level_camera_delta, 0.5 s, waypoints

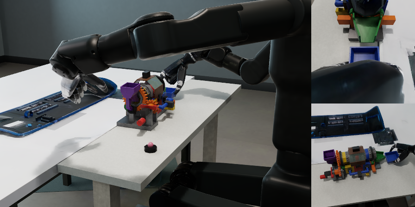R 48 432 1505, -23 76 -60, -93 0 36, 57, tips -34 78 169, -36 152 179, -33 94 115, -52 95 113, -70 99 108. L -153 306 1078, 69 52 49, -67 22 71, 42, tips 3 86 165, 5 148 178, 14 99 111, 32 102 111, 50 107 111. Camera 466, 0 30 95, 100 0 0

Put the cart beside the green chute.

R502502501500501500456i500500500 L500500499500500500498t500500500i500500500
